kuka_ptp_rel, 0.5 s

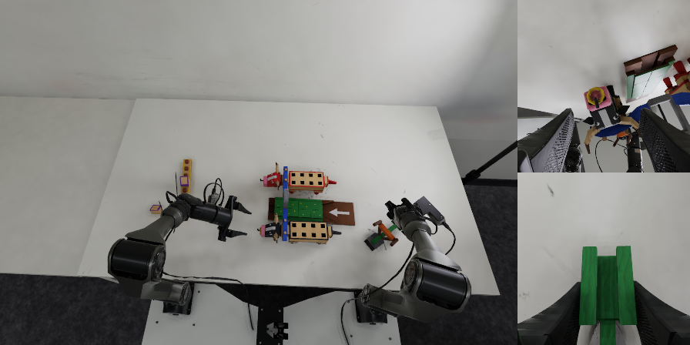R joints -17 84 -37 -31 31 63, 257 -433 66, 25 -35 -90, -82 -58 -1, 42. L joints -7 89 -36 -67 54 -30, 223 101 92, 4 -75 -66, 94 -20 28, 61. Camera -81 34 996, 48 3 -88, 4 -100 -1

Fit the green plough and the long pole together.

R: GRIP(0.0)
L: PTP_REL {A1 2.86, A2 -1.32, A3 -2.41, A4 13.00, A5 -5.42, A6 7.07}
L: GRIP(59.6)
